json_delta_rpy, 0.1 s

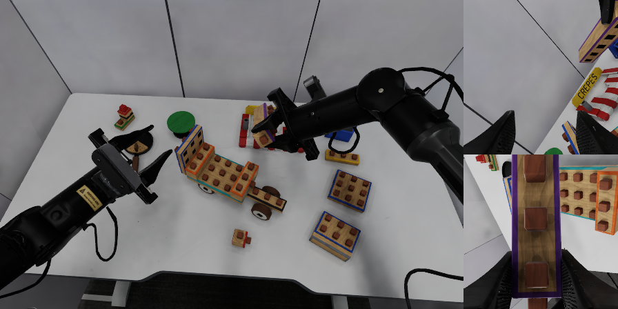R 357 -47 272, 19 69 -69, -39 -59 -70, 31. L 303 147 300, 84 -52 -12, -46 -60 -65, 46. Camera 20 -8 695, 56 4 -83, 7 -100 0

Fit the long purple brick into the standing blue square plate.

{"right": {"position": {"x": -6.2, "y": 12.6, "z": 0.4}, "rotation": {"roll": 2.1, "pitch": 0.5, "yaw": 0.0}, "grip": 0.00}, "left": {"position": {"x": 3.7, "y": -7.4, "z": -5.3}, "rotation": {"roll": 1.3, "pitch": -1.7, "yaw": -2.0}, "grip": 0.48}}
